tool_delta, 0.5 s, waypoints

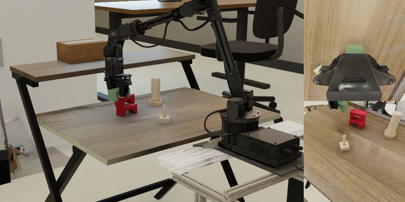R -97 337 1328, 1 100 -2, -78 2 62, 31. Camera 429, 0 27 96, 100 0 0

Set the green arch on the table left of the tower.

R576456554498499497486
